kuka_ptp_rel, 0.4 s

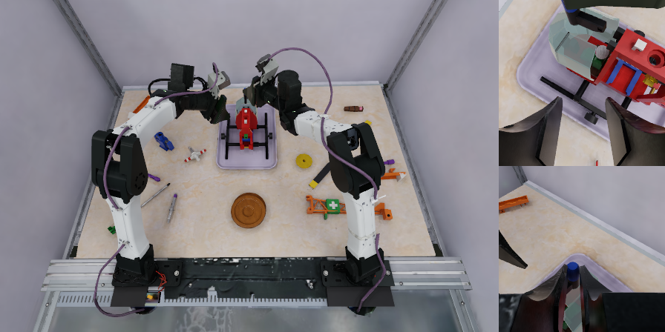R joints 23 125 91 28 -21 4, 558 8 187, 70 70 -10, 69 -71 -11, 14. L joints -14 120 99 -22 37 29, 505 89 143, 42 -73 -54, -86 -50 1, 48. Camera -114 -18 855, 49 2 -87, 0 -100 -2

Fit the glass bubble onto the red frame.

R: PTP_REL {A1 0.01, A2 -0.14, A3 -0.07, A4 -0.59, A5 0.17, A6 -0.16}
R: GRIP(0.0)
L: GRIP(48.1)
